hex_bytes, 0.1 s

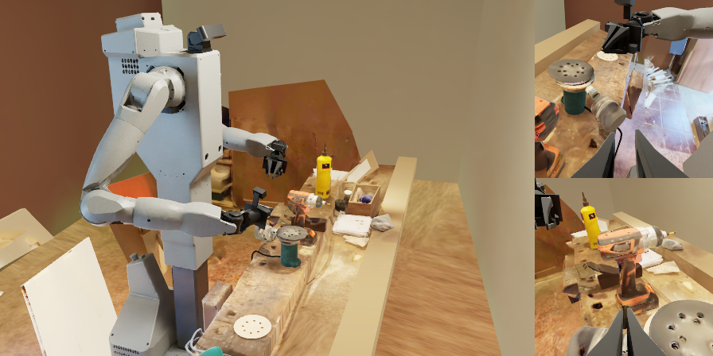R 9 727 1642, 60 12 79, 77 15 -61, 4. L 15 686 1911, -19 24 -95, -97 -20 15, 16. Camera 944, 0 34 94, 100 0 0

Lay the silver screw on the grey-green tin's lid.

85776585290F816776FEC8438008E07ED8E7785CCE
